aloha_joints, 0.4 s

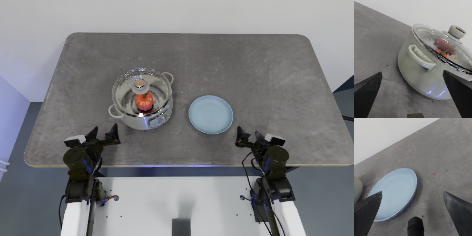R joints 4 0 1 -18 -4 31, 227 -267 102, 93 17 -32, 0 -88 -48, 88. L joints 3 3 1 -10 13 -23, 233 274 123, 96 -17 -24, -6 -90 43, 88. Camera -96 20 826, 47 -2 -88, -1 -100 1
[0.057, 0.053, 0.024, -0.177, 0.228, -0.401, 1.00, 0.068, 0.001, 0.023, -0.311, -0.078, 0.533, 1.00]

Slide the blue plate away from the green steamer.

[0.057, 0.053, 0.024, -0.177, 0.228, -0.401, 1.00, 0.003, 0.430, 0.251, -0.357, -0.191, 0.412, 0.38]
